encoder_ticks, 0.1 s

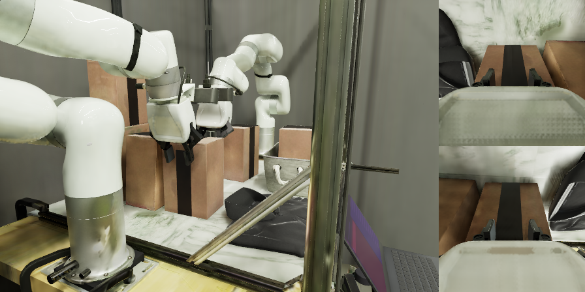R joints 2 24 -77 -1 27 -1, -16 135 170, 0 44 -90, -100 -4 -2, 50. L joints -7 -75 -2 4 60 -12, -21 293 169, 3 -30 -95, 100 4 2, 51. Camera -413 853 330, 44 -88 -19, -90 -44 0
2074,2322,1172,2041,2354,2031,50,1964,1192,2028,2095,2727,1916,51

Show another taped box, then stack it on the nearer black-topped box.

2075,2266,1214,2036,2368,2040,50,1960,1164,1998,2094,2779,1921,50
